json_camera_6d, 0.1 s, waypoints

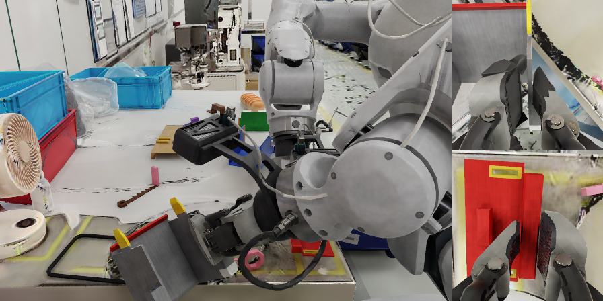R 107 123 629, -1 98 -19, -100 -2 -3, 15. L -25 103 477, -65 35 67, 60 -30 74, 3. Camera 400, 0 -93 -38
{"right": {"position": [0.107, 0.123, 0.629], "rotation": [0.031, -0.187, -0.982, -0.999, -0.015, -0.029], "gripper": 0.015}, "left": {"position": [-0.025, 0.103, 0.477], "rotation": [-0.463, -0.886, 0.014, 0.601, -0.302, 0.740], "gripper": 0.003}}

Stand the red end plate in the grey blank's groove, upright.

{"right": {"position": [0.095, 0.095, 0.642], "rotation": [0.078, -0.307, -0.949, -0.995, -0.079, -0.056], "gripper": 0.000}, "left": {"position": [-0.025, 0.103, 0.476], "rotation": [-0.458, -0.889, 0.022, 0.608, -0.295, 0.737], "gripper": 0.000}}
